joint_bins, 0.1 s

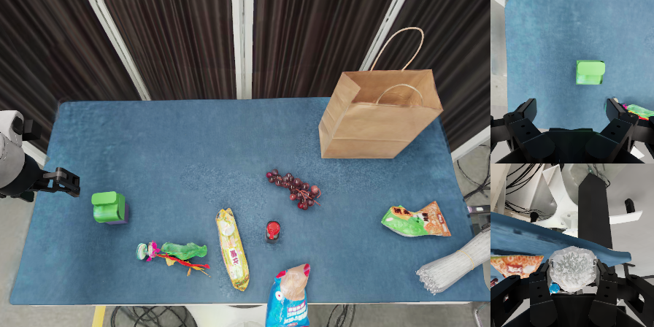R joints -39 55 -15 -77 18 79 -47, 353 -614 42, -39 68 -62, -85 -52 -3, 48. L joints -5 -21 24 -147 11 127 -42, 390 386 240, 0 0 -100, 13 -99 0, 85. Camera 206 -22 857, 38 3 -92, 2 -100 -2

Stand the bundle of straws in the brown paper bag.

130 121 128 124 128 129 127 24 128 128 128 128 128 128 128 254
